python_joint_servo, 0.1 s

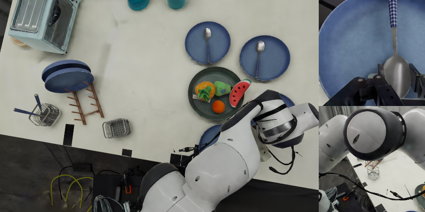R joints -28 54 -30 -81 28 86 -6, 360 -387 24, -32 57 -76, 87 49 1, 36. Camera 421 -205 926, 13 15 -98, -2 -99 -15
arm.servo_j([-0.489, 0.939, -0.529, -1.420, 0.482, 1.503, -0.107])
arm.gripper.move(0.036)

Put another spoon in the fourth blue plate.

arm.servo_j([-0.484, 0.935, -0.533, -1.421, 0.473, 1.501, -0.093])
arm.gripper.move(0.000)
